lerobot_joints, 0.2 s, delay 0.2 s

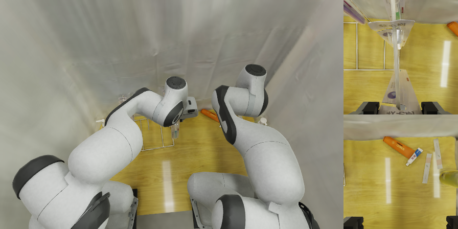R joints -7 -36 -11 -152 -8 116 31, 329 -348 347, -2 -1 -100, 3 -100 0, 78. L joints -10 -19 -33 -141 -13 123 4, 314 -77 315, -2 0 -100, 11 -99 0, 41. Camera -91 -42 1126, 48 -2 -88, -5 -100 -1
{"right_j1.pos": -7.2, "right_j2.pos": -35.9, "right_j3.pos": -11.4, "right_j4.pos": -152.3, "right_j5.pos": -8.0, "right_j6.pos": 115.7, "right_j7.pos": 30.9, "right_grip.pos": 100, "left_j1.pos": -10.1, "left_j2.pos": -18.6, "left_j3.pos": -33.0, "left_j4.pos": -140.7, "left_j5.pos": -12.9, "left_j6.pos": 123.2, "left_j7.pos": 4.4, "left_grip.pos": 52}

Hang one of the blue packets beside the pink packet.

{"right_j1.pos": -7.2, "right_j2.pos": -35.9, "right_j3.pos": -11.4, "right_j4.pos": -152.2, "right_j5.pos": -8.0, "right_j6.pos": 115.7, "right_j7.pos": 30.9, "right_grip.pos": 100, "left_j1.pos": -9.3, "left_j2.pos": -16.6, "left_j3.pos": -33.0, "left_j4.pos": -139.4, "left_j5.pos": -11.4, "left_j6.pos": 124.0, "left_j7.pos": 4.3, "left_grip.pos": 47}
